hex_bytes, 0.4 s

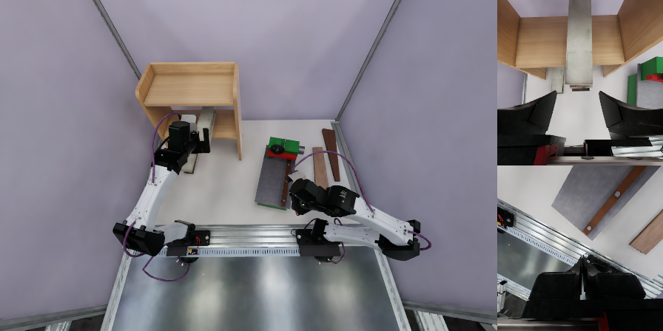R 175 762 267, -34 84 42, 88 12 46, 0. L -231 663 521, 5 51 86, 100 -1 -6, 87. Camera 964, -1 85 52, 100 1 0

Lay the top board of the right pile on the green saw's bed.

8047FF7FD800800800FFF80B808801806808802000
